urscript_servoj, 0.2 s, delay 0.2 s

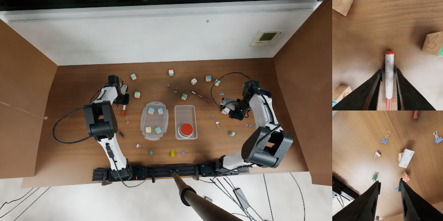R joints -20 95 72 -66 0 -75, 282 -346 127, 0 1 -100, 83 -56 0, 36. L joints 7 126 86 -40 2 13, 439 293 15, 17 -2 -99, -10 -99 0, 25. Camera 15 41 918, 36 -2 -93, -5 -100 0
servoj([-0.3481, 1.6643, 1.2565, -1.1538, -0.0044, -1.3129]) # right
rq_move(160) # right
servoj([0.1196, 2.1917, 1.4950, -0.6988, 0.0349, 0.2351]) # left
rq_move(188) # left

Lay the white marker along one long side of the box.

rq_move(162) # right
servoj([0.1183, 2.1218, 1.6084, -0.8734, 0.0319, 0.2340]) # left
rq_move(238) # left
